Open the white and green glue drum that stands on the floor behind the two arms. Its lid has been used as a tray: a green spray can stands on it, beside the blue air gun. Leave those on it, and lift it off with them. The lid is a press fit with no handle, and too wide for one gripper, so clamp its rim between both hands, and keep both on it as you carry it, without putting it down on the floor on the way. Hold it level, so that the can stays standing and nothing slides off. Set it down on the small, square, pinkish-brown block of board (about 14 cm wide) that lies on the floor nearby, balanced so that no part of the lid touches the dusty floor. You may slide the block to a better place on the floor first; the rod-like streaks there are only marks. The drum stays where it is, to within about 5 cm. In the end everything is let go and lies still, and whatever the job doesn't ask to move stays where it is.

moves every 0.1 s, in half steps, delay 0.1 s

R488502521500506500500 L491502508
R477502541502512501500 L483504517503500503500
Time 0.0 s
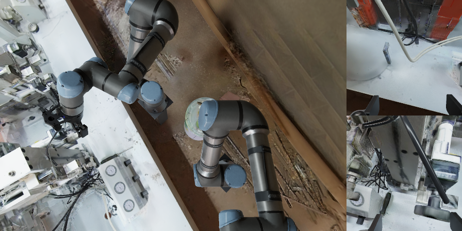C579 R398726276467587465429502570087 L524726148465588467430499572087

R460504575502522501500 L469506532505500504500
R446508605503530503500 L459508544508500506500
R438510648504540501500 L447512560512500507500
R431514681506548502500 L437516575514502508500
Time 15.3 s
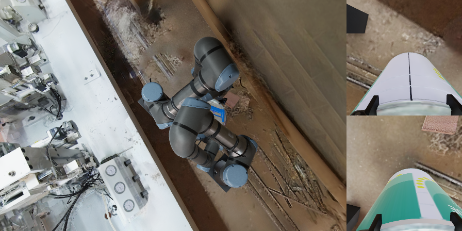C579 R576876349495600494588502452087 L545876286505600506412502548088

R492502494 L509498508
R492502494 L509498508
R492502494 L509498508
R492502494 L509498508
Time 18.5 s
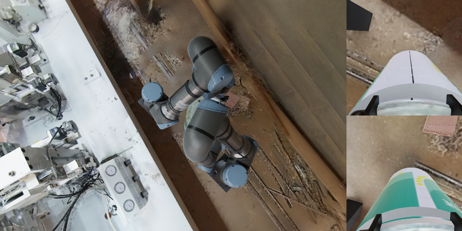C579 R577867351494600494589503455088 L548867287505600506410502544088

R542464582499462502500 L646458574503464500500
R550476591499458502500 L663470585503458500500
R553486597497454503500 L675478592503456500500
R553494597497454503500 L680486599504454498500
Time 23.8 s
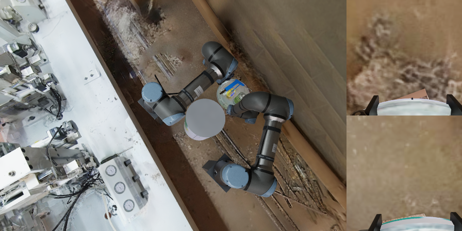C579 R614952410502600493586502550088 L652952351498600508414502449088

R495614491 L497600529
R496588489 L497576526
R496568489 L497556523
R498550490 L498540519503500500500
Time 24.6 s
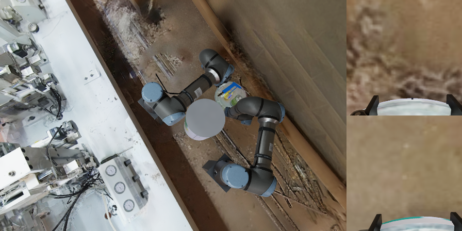C579 R614971412502600492587502550088 L652971352498600508414502449088

R495512503 L501510493500500500500
R495510503 L502506494
R495506503 L502504494
R495504503 L502504494
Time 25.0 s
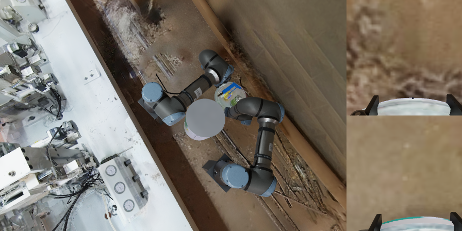C579 R614972411502600492586502550087 L652972352498600508414502449088

R496502502 L501502496
hold
hold
hold
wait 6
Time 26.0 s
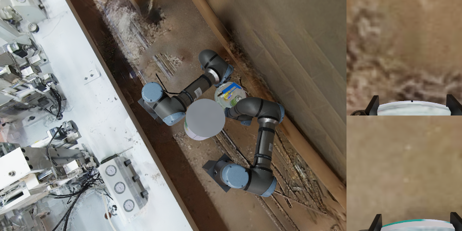C579 R613973412502600493586502551087 L652973351498600508414502449088

R499496507 L502494494
R497490516 L504488485
R496468525 L508468478
R495448532 L509448473
R498414534 L507418475
R499390530 L508394478
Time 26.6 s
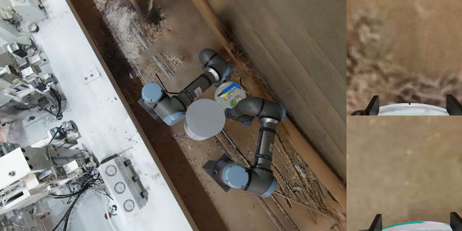C579 R612970414502600492586503551087 L653970348498600508414502449088

R498382524 L505386484
R501380518 L504384488
R502408514 L503412493
R502436510 L503440497
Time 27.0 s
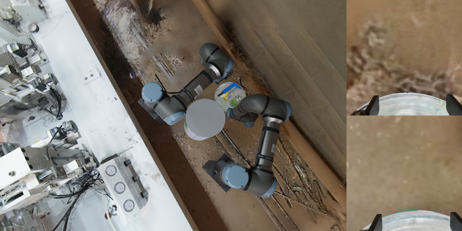C579 R612958416502600492586503551087 L653957346498600508414502449088

R504462508 L501464498
R505478507 L502482501
R505490504 L500492503
R505496504
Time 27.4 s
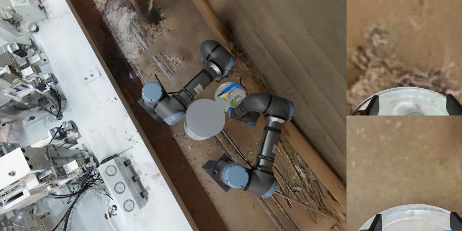C579 R612952417502600492586502551087 L653951345498600508414502449088

R503500503
R503502503 L500504503
R503502503 L500504503
R503502503 L500504503
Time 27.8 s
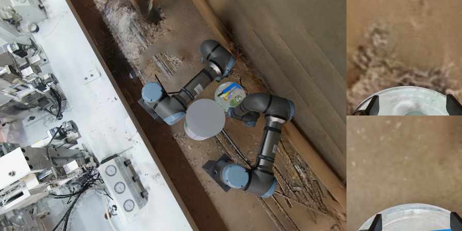C579 R612951417502600492586502551087 L653951346498600508414502449088

R503502503 L500504500
R503502503 L500504497
R503502503 L500502497
hold
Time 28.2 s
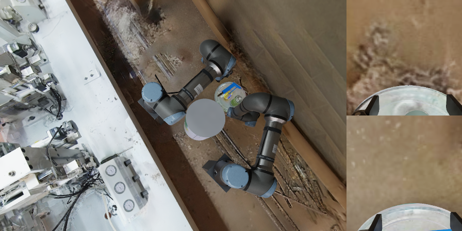C579 R612951417502600492586502551087 L654951346498600508414503449088

hold
R497504497
R498504496
R498504496
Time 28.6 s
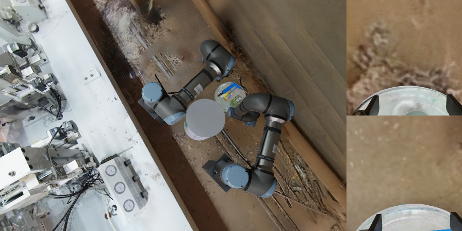C579 R612951418502600493586502551087 L654951346498600508414502449088

hold
hold
hold
hold
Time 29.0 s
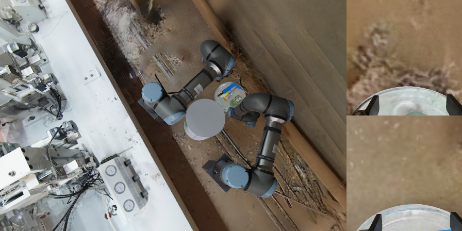C579 R612951418502600493586502551087 L653952345498600508414502449088

hold
hold
hold
hold
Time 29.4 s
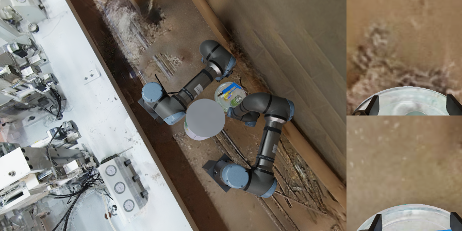C579 R612952418502600493586502551087 L653951346498600508414502449088

hold
hold
hold
hold
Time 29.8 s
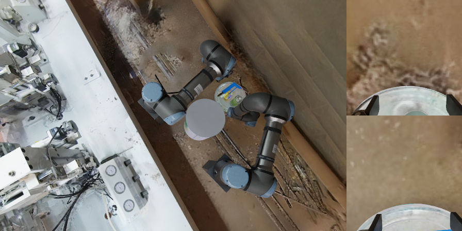C579 R612952417502600492586502551087 L654951346498600508414502449088

hold
hold
hold
hold
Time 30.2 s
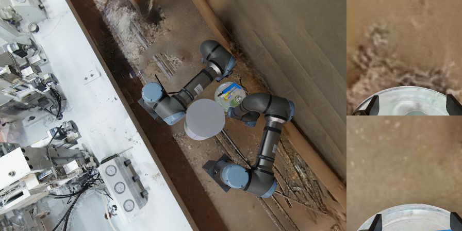C579 R612952417502600492586502551087 L654951346498600508414502449088

done
